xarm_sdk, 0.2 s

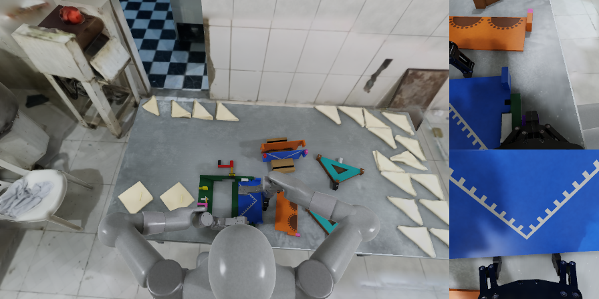R 379 -163 12, 0 3 -100, 100 -5 0, 70. L 235 -65 24, -4 -81 -59, -100 5 0, 0. Camera 14 45 1227, 49 -1 -87, -1 -100 0
right.set_servo_cartesian([378.5, -163.4, 11.8, -179.8, -1.6, 87.2])
right.set_gripper_position(848)
left.set_servo_cartesian([234.7, -65.0, 23.5, 179.9, -53.8, -92.6])
left.set_gripper_position(0)

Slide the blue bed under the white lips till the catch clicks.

right.set_servo_cartesian([379.0, -158.1, 12.9, -179.8, -2.0, 87.0])
right.set_gripper_position(850)
left.set_servo_cartesian([234.1, -61.2, 16.7, 179.4, -52.8, -92.0])
